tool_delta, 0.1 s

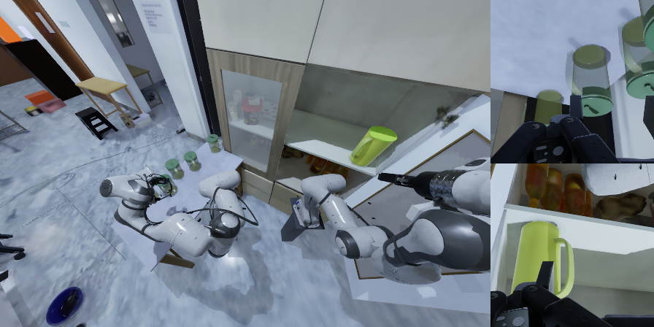R 521 443 280, 18 76 62, -96 0 28, 89. L -511 755 489, 8 78 62, -99 1 12, 52. Camera 1104, -1 78 63, 100 1 0

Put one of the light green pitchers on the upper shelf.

R500500500500500500500 L548574530493496494501
